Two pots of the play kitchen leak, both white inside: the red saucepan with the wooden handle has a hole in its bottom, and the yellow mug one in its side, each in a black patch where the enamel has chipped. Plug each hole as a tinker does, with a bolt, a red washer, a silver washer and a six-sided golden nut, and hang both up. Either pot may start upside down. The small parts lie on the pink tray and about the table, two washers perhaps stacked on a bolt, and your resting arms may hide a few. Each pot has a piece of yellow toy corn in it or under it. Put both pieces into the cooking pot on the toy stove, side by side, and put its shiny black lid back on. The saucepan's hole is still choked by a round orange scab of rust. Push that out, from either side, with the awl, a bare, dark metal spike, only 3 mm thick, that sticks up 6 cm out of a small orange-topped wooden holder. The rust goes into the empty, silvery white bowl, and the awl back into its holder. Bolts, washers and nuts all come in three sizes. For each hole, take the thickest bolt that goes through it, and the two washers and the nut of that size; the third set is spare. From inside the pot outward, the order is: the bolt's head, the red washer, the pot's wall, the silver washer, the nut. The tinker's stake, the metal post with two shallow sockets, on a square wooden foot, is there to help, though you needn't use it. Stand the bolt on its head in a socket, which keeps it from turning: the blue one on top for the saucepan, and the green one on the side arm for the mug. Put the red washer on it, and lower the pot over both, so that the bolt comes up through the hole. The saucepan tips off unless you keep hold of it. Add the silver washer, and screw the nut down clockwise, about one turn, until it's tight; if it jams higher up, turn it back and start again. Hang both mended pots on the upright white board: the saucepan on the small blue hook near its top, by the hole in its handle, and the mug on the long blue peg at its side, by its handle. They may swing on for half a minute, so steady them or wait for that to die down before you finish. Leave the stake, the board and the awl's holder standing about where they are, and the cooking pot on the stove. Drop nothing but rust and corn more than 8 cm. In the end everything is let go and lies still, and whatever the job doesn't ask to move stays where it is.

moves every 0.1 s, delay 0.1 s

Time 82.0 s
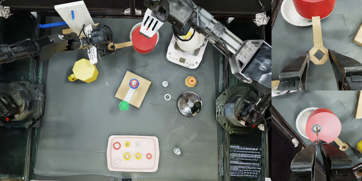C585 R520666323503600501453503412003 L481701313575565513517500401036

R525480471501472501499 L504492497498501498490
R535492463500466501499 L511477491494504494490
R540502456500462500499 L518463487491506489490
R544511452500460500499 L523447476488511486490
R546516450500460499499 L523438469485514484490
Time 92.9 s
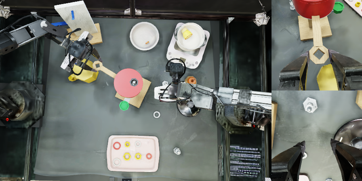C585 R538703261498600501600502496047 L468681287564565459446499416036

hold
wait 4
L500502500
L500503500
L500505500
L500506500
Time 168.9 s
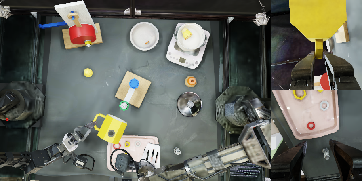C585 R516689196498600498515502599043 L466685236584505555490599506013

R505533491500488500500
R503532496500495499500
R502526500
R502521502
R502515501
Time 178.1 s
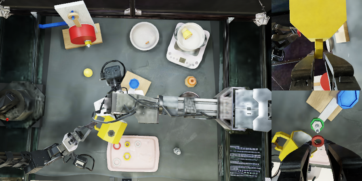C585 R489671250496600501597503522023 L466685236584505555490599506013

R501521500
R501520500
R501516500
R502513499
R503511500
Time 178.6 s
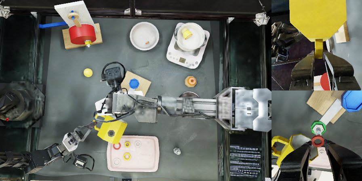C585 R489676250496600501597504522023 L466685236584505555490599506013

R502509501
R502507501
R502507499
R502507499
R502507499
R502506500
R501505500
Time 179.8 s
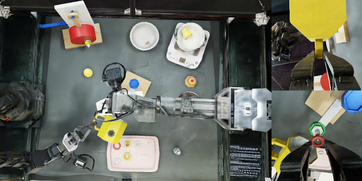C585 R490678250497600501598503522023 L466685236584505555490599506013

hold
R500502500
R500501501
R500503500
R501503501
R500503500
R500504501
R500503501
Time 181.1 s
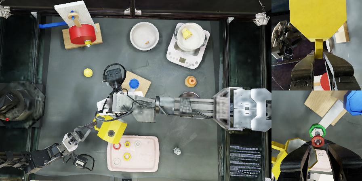C585 R490681250497600501598502522023 L466685236584505555490599506013

R500505501
R500503500
R500503500
R500504501
R499504501
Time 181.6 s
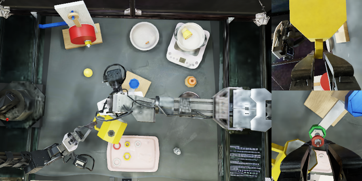C585 R490682250497600501598502522023 L466685236584505555490599506013

R500504500
R500503501
R500504500
R500504500
R500505501
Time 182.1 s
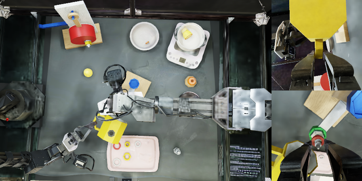C585 R490684250497600501598502522023 L466685236584505555490599506013

R500505501
R500503501
R500503501
R500504501
R500504501
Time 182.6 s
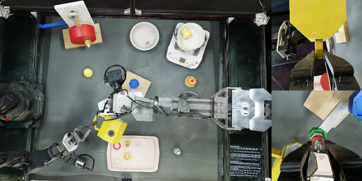C585 R490686250497600501598502522023 L466685236584505555490599506013

R500505501
R500503501
R500503501
R500504501
R500504501
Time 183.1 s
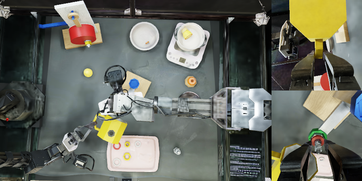C585 R490687250497600501598502522023 L466685236584505555490599506013

R500505501
R500500500
hold
R500499500
R500498500
R500497500
R499497501
R499497501
R499497500
R498497500
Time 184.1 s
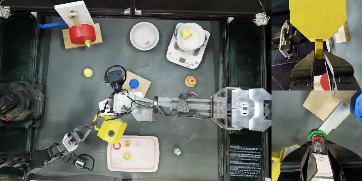C585 R490687250498600501598502522023 L466685236584505555490599506013

R499497501500500501519
R499497500500500501519
R499498500500500501515
R499498500
R499498500
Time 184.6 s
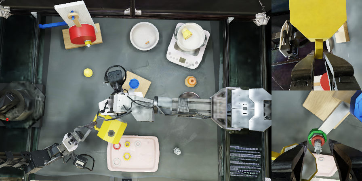C585 R490687250498600501598502522040 L466685236584505555490599506013

R499498500
R499498500
hold
R500498500
R500492500
R500486500
R500474499500497500500
R501467496500494500500
R507464491500484499493
R511463486500477499493
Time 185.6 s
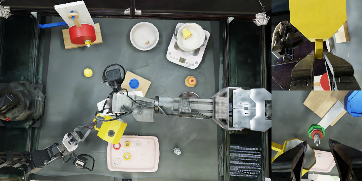C585 R491679250499600500596501530038 L466685236584505555490599506013

R516470480500467498500
R518476474499461497500
R520481473498458497500
R522483474498457496500
R523486475498457496500
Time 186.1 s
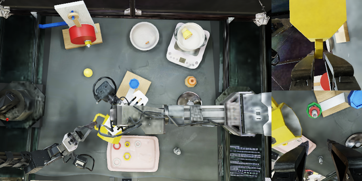C585 R499668241503600500563498578034 L466685236584505555490599506013

R524489476498457495500
R519495477498457496500
R515502477497458497500
R508511476496457498500
R503516476496457499500
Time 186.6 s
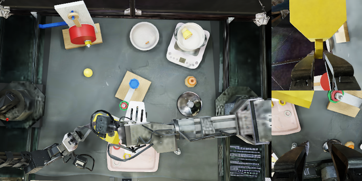C585 R507666232508600500499500600034 L466685236584505555490599506013

R499522475496457500500
R498525474496458500500
R498528474497458500500
R500531474497457500500
R501532473497457499500
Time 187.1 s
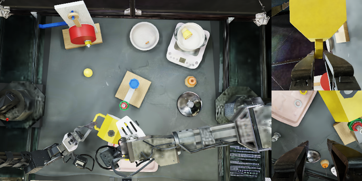C585 R507673223505600500436503577034 L466685236584505555490599506013

R501532473497457499500
R502532472497457499500
R504532472498457499500
R505533473498460499500
R505534474499462499500
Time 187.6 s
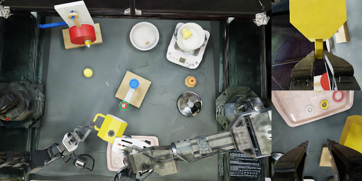C585 R506684215502600500402502519034 L466685236584505555490599506013

R506535479499470499500
R507537483500477498500
R506536488500487498500
R507535492500493497500
R507529495500497497500
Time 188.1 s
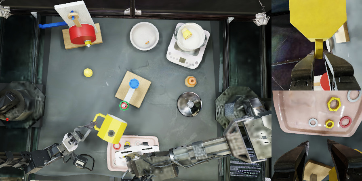C585 R506695210500600500401500488034 L466685236584505555490599506013

R507523496500498497500
R507517496500498497500
R507513496500499497500
R507510496500499497500
R507510496500499497500
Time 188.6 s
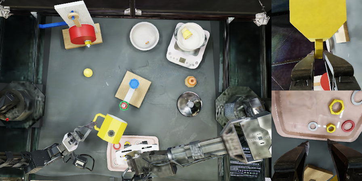C585 R506698210500600499401500487034 L466685236584505555490599506013

R507510497500499497500
R507510496500499497500
R505508497
R503504497
R502502498
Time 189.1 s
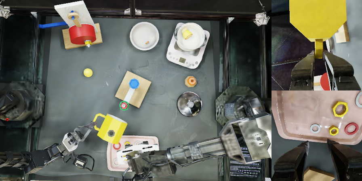C585 R507700209502600499401502486034 L466685236584505555490599506013

hold
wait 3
L501500501
L501500502
L503500505
L504501507
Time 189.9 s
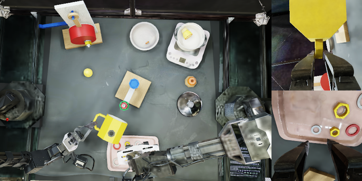C585 R508701209503600499401503486034 L466685237584505554490599506013

L505501509
L505500509
L505500510
L505500509500499500490
L505499509
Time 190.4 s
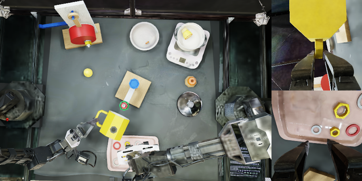C585 R508701209503600499401503486034 L468685241584505555490599507013

L505499509
L505500511
L507499513
L509499518
L511499522
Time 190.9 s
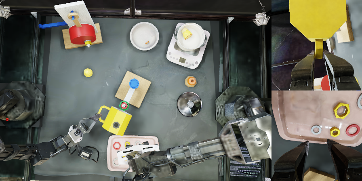C585 R508701209503600499401503486034 L471686245583505555489599507013

L512498526
L512498527
L511499527
L510500525
L507500520
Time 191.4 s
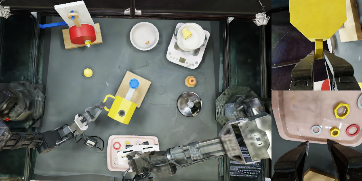C585 R508701209503600499401503486034 L476686257583505555489599507013

L504500516
L502500509
L500500506
L500500503
L500500502
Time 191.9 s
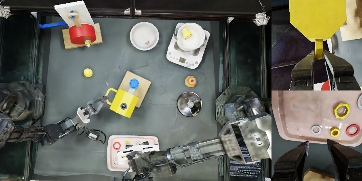C585 R508701209503600499401503486034 L477686261583505555489599506013

hold
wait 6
L499499500
L499498500
L499498500
hold
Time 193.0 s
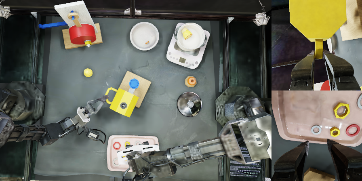C585 R508701209503600499401503486034 L476686262583505555490599506013

L500502499
L500504499
L500505499
L500506500
L500504499
L500503499
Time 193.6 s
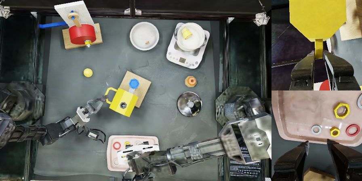C585 R508701209503600499401503486034 L476687262583505555490599505013

L500502499
hold
hold
L500502499
hold
hold
